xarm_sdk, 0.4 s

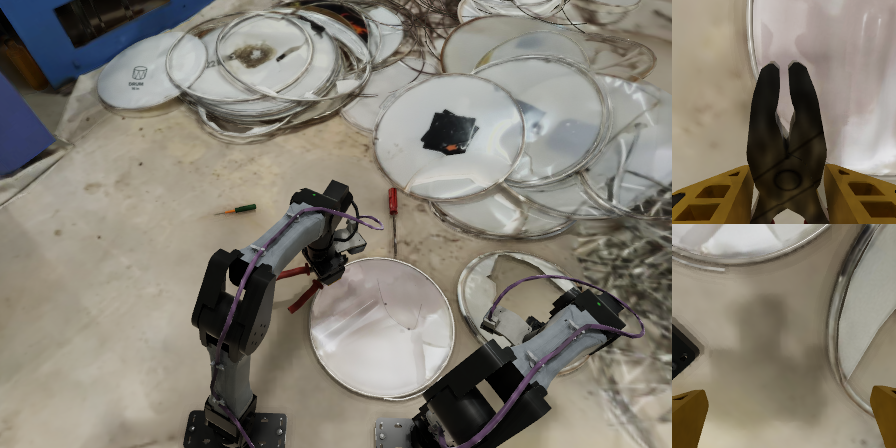R 130 -348 133, 7 14 -99, 77 -63 -4, 93. L 327 27 107, 1 -7 -100, -83 -55 3, 36. Camera -116 -5 945, 56 1 -83, 3 -100 1
right.set_servo_cartesian([130.3, -348.1, 133.0, -177.7, -8.7, 50.3])
right.set_gripper_position(850)
left.set_servo_cartesian([327.3, 26.6, 107.3, 178.4, -3.8, -56.3])
left.set_gripper_position(330)

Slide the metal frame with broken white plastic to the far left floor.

right.set_servo_cartesian([126.2, -329.6, 94.1, -181.3, -7.2, 55.3])
left.set_servo_cartesian([349.7, 79.5, 141.4, 179.9, -5.3, -51.9])
left.set_gripper_position(0)
